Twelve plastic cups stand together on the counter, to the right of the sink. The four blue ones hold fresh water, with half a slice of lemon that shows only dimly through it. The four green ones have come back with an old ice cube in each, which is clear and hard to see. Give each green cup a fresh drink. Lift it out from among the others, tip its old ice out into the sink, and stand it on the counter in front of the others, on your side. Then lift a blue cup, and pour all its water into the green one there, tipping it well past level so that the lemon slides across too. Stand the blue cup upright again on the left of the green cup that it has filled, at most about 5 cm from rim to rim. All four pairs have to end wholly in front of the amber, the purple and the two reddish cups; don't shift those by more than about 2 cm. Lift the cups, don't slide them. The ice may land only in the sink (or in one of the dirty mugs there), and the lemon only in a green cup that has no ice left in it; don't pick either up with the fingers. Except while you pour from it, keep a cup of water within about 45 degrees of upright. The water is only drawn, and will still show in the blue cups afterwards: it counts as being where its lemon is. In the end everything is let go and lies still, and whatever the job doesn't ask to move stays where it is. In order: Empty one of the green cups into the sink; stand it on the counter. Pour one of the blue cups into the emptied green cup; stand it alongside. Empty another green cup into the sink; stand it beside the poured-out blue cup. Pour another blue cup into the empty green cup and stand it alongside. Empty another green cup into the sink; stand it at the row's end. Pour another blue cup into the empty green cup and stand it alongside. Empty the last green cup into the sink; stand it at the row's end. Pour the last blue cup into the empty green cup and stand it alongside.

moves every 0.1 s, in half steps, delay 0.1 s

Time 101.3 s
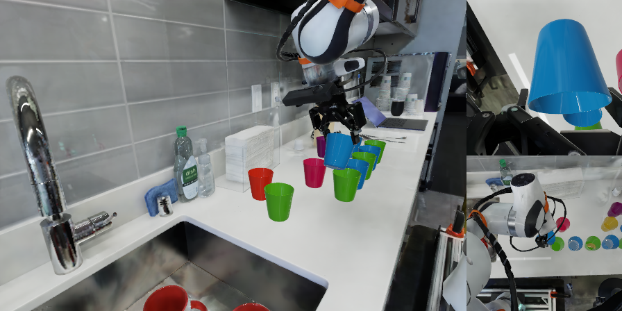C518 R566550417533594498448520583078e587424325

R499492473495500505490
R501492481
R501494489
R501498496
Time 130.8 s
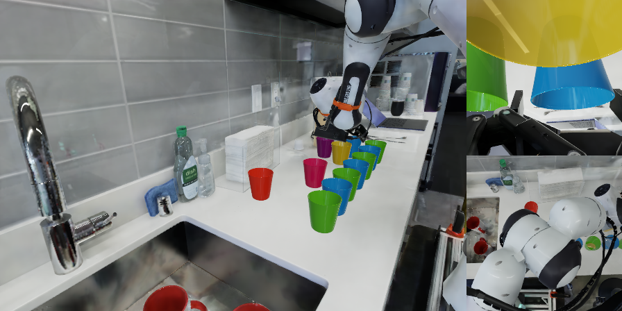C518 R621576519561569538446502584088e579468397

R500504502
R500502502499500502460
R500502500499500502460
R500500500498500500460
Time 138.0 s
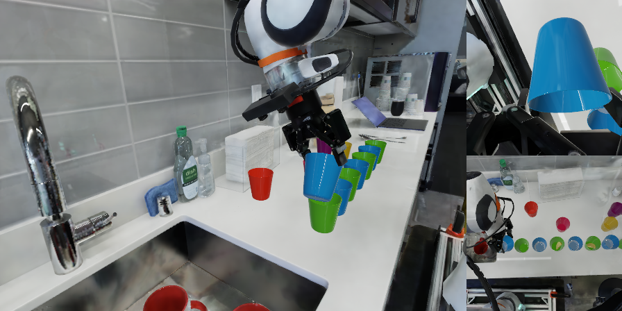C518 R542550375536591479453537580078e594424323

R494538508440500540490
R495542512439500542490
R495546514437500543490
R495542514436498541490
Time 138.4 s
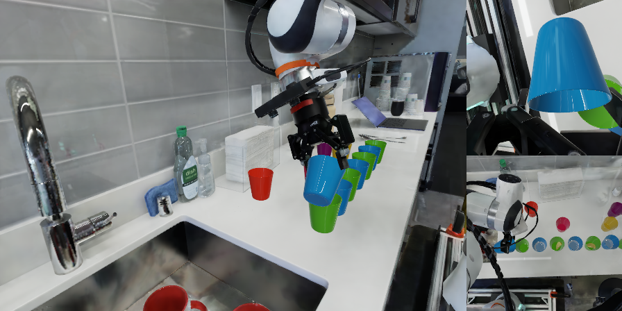C518 R543555376519587454444548568078e590425332

R495540514434498541490
R494532516436498541490
R492526517436500541490
R492516518439500538490
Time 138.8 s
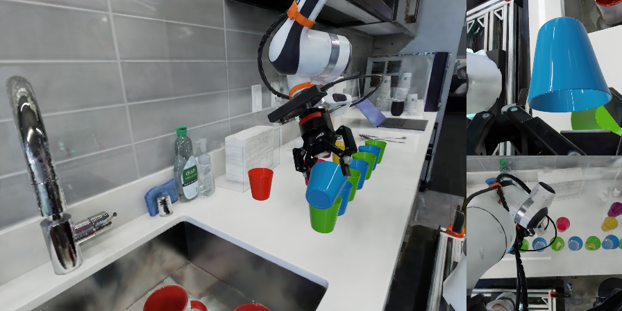C518 R544560377506573432435554553078e580427345

R490508519441502538490
R488500517445502535490
R488496517449502534490
R488494517451502533490
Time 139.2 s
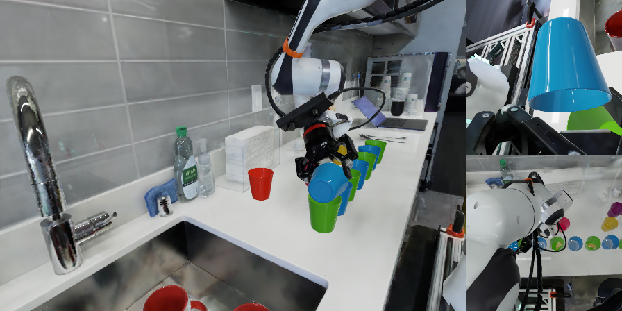C518 R545562379496551414426556537078e571436362

R487494516451502533490
R485494516454504530490
R485496514458504529490
R485496514465504525490
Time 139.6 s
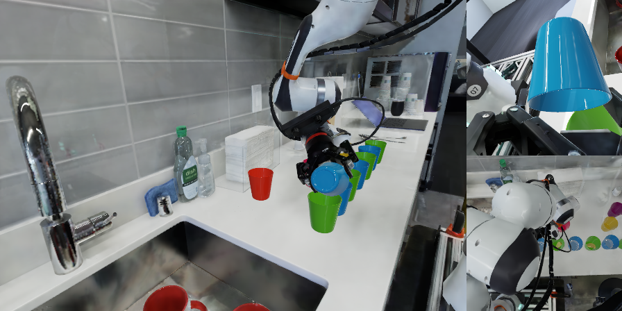C518 R547562381491527404418552523078e566448376

R485494512472504521490
R484492510481504515490
R481490507486506512490
R480488503498506507490
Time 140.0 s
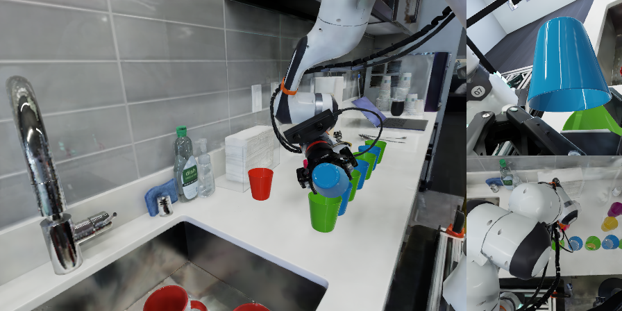C518 R547563382490514402414549516078e565455384

R479488499507506502490
R478488495521506495490
R477490489533504485490
R468488479554502476490
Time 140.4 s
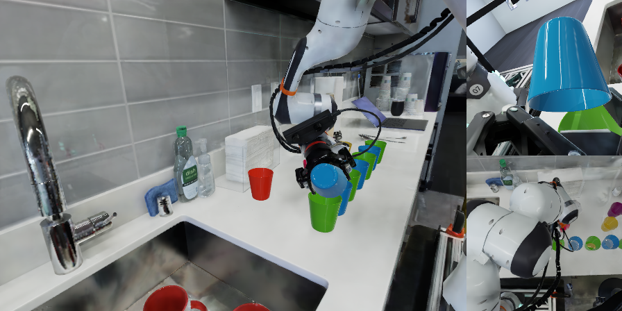C518 R546564383489517402415549518078e565455383

R463484468567500473490
R450478457580494474490
R442474449586490474490
R438474443594486478490
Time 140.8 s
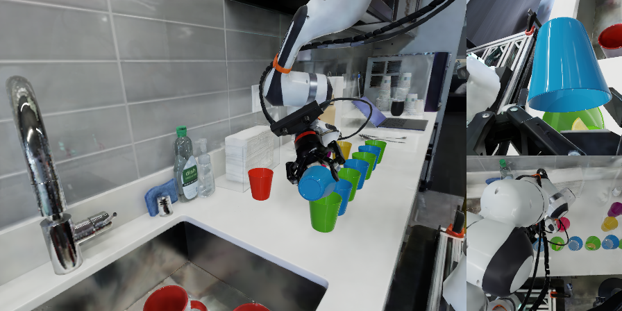C518 R541565384495543410420553530078e565444372

R440480441598482481490
R457486443601478485490
R475492449602478487490
R497500455602478487490
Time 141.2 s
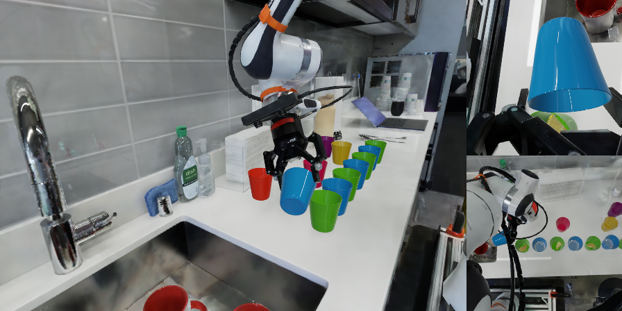C518 R529564380514582445422543545078e574429346

R515504461600478489490
R525508467599476491490
R527508468597476492490
R526508473597476492490
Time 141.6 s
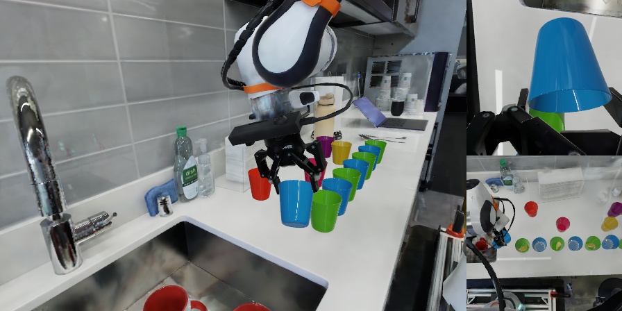C518 R527565377527596489418529550078e584425331

R522506474596474494490
R522514482585476495490
R522522490574480498490
R525532500555486496490
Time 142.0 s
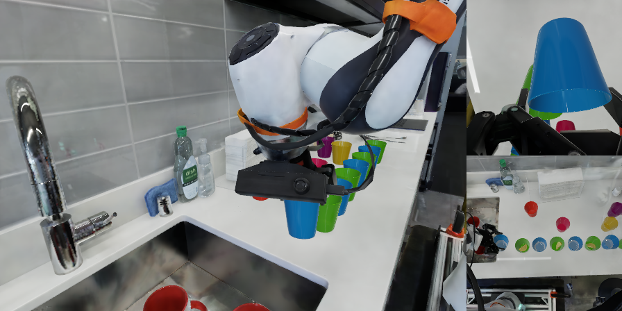C518 R529567373531584545412508546078e585424321

R524544504538492496490
R520552505522498497490
R516556504510502498490
R511546503
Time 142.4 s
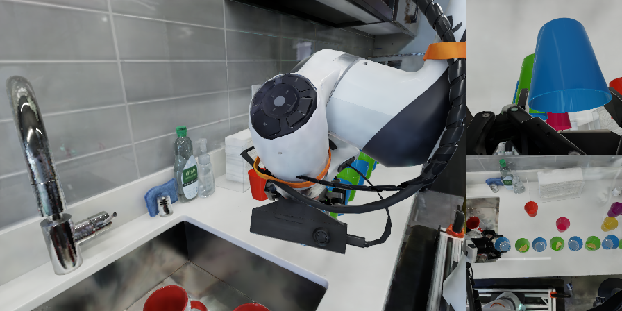C518 R532572374528571564409500541078e578425323

R505538503
R502524501
R504514499
R506508499
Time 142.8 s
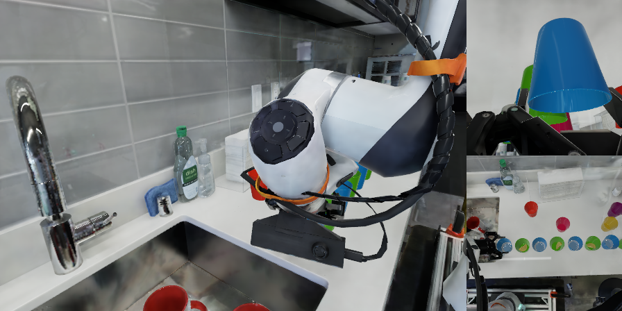C518 R532576374529571564409500542078e572427329

R508506498
R508506498
R508506498
R507506496500500498514
R507506496500500498510
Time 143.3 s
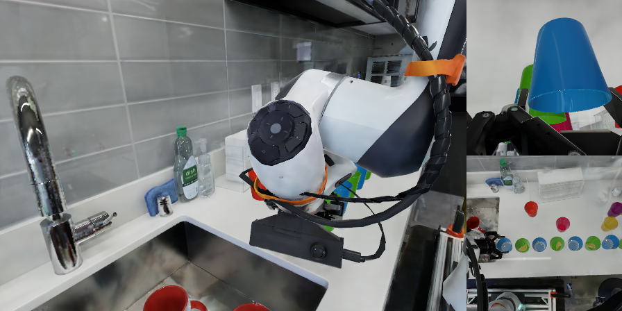C518 R532576375530571564409500542078e571427330

R507506496498500499510
R508506498
R504502499
hold
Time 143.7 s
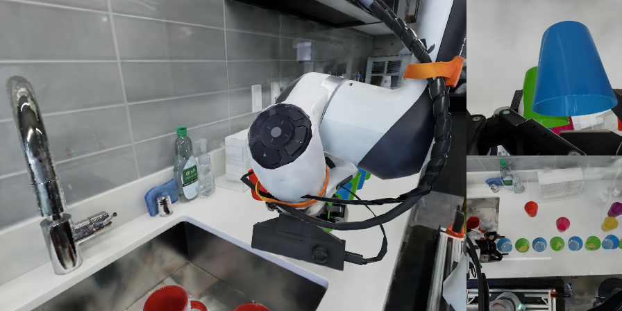C518 R533577374530571564409501542088e570427330

hold
R498496500
hold
hold
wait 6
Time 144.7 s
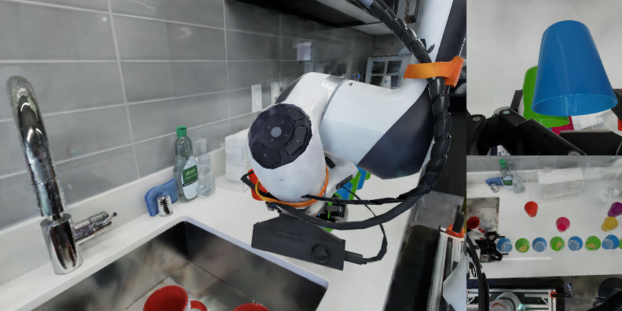C518 R533577375530571564409501542088e570427330

hold
R503500497
R503500497
hold
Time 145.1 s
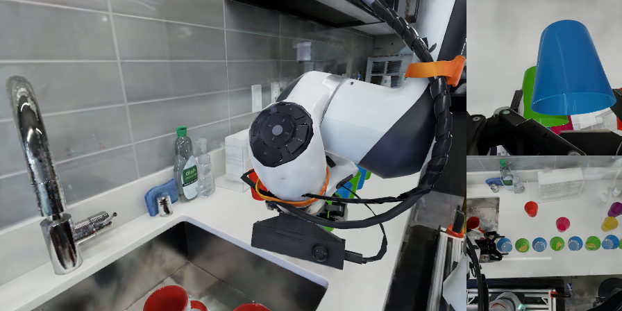C518 R533577374530571564409500542088e571427330

hold
R499484494
R496468491
R493446479
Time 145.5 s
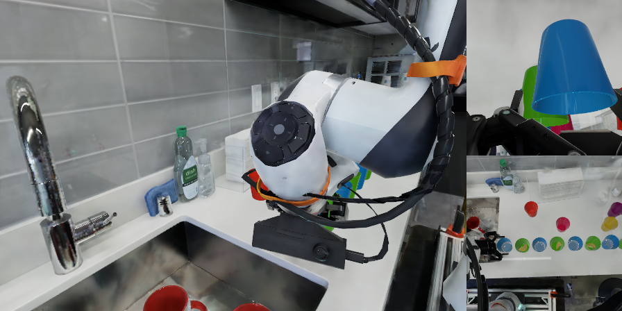C518 R533577374530571564409500542088e572427329

R488426470
R482402455
R480386445
R480378439506498499500
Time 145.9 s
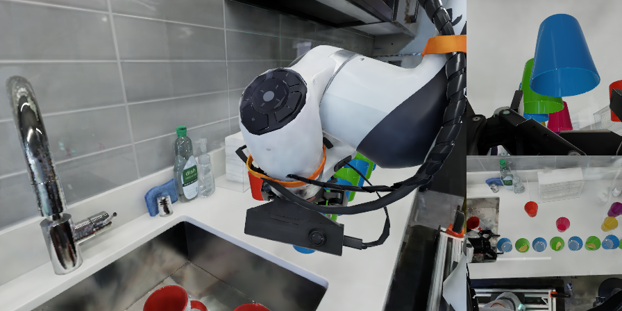C518 R530570371530573562410501543088e579425322

R481378435508500498500
R484392436505500497500
R482406438
R491436455
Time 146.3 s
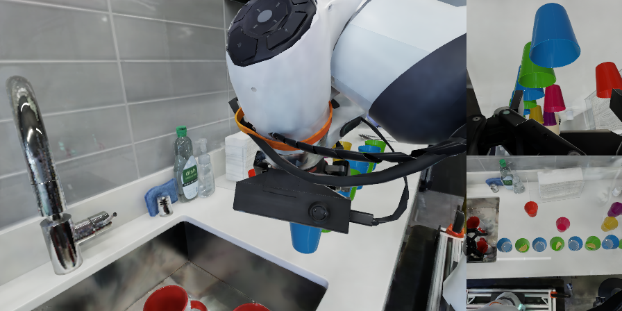C518 R525552361527572564409498541088e597426309

R499462471499504494500
R506482482498506492500
R507492486498506492500
R507496486498506492500
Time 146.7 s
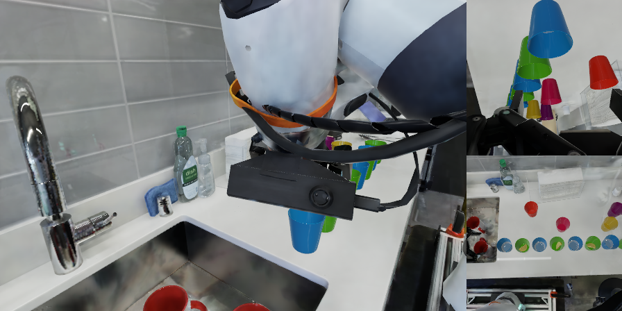C518 R524546358526571565408497540088e602427306

R507496486498506492500
R505496486498504492500
R501498487499502494500
R498502492
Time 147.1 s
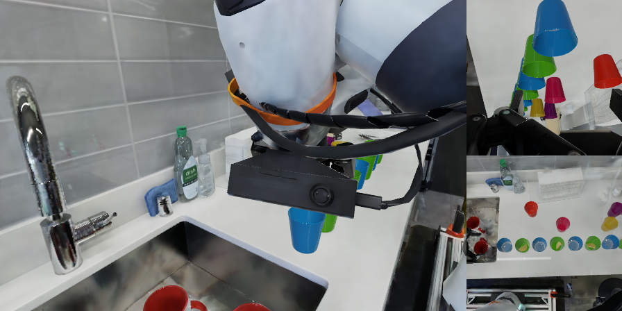C518 R525546358528571565409498542088e602427307

R499504496
R500504498
hold
hold
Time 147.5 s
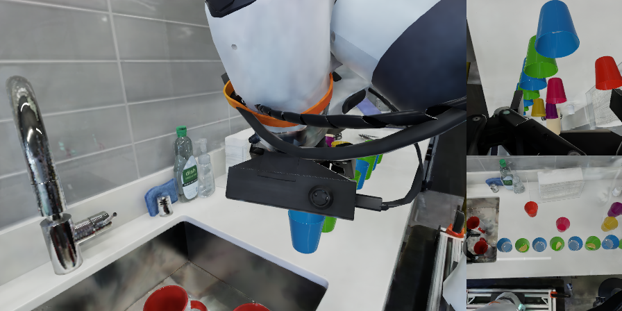C518 R525546356530571564409501542088e601427307

hold
hold
hold
hold
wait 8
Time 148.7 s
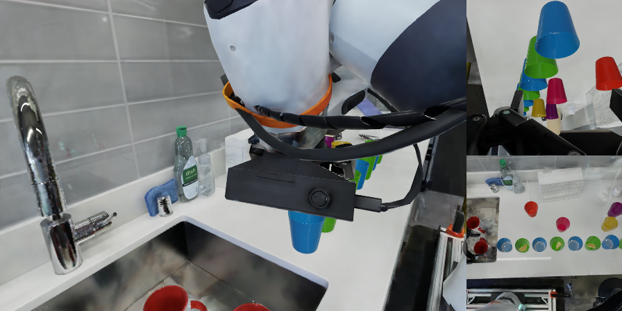C518 R525546356530571564409501542088e600426308

hold
hold
hold
hold
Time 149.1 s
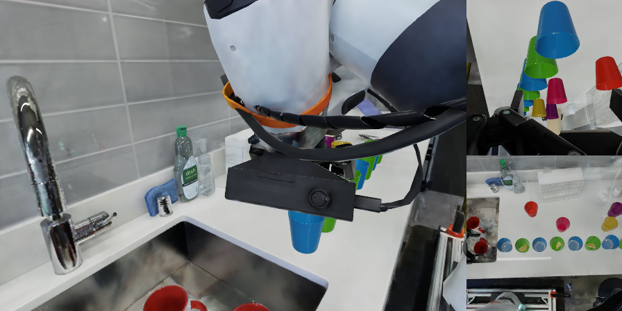C518 R525546356530571564409501542088e600426308

done
